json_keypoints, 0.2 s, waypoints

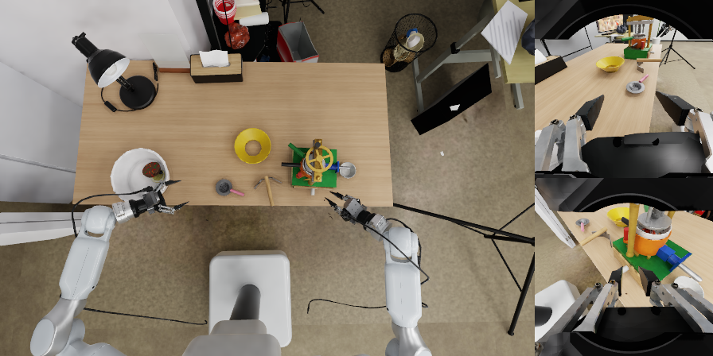R 529 -353 116, 53 61 -58, 76 -65 2, 30. L 555 211 118, 35 -86 -37, -92 -38 0, 89. Camera 474 -110 1127, 13 0 -99, -2 -100 0
{"right": {"points": [465.3, -426.7, 186.2, 510.2, -336.8, 115.9, 548.5, -369.2, 116.8]}, "left": {"points": [513.2, 314.2, 162.5, 505.0, 190.2, 118.4, 605.9, 231.7, 118.1]}}

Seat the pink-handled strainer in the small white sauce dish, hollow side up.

{"right": {"points": [463.6, -361.4, 180.8, 507.5, -271.4, 110.1, 546.0, -303.2, 111.2]}, "left": {"points": [514.1, 314.8, 162.0, 505.1, 190.6, 117.9, 607.4, 232.5, 117.6]}}
